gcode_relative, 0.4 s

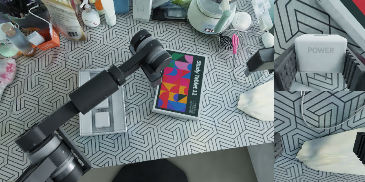R 482 -433 104, 0 -1 -100, -2 -100 1, 80. L 557 -50 54, 5 -12 -99, -94 -35 0, 42. Camera 248 46 840, 31 -5 -95, -17 -99 0

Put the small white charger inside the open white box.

T2 G91 G1 X0.6 Y0.3 Z9.1 A0.3 B0.1 C-0.4 S0.0
